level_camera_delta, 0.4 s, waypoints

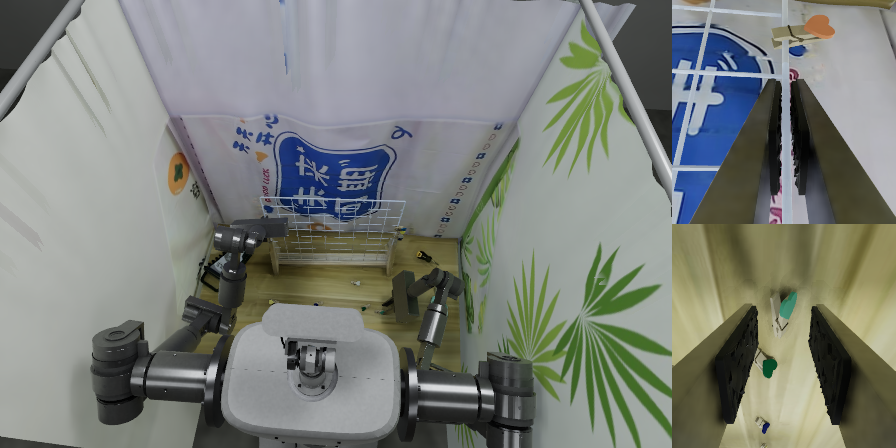R 227 1474 551, -38 92 0, 2 1 -100, 26. L -210 1160 743, -4 72 69, -100 1 -6, 4. Camera 1514, 2 85 53, 100 -2 0

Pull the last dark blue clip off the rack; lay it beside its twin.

R540366566504516496500 L500500500500500500496
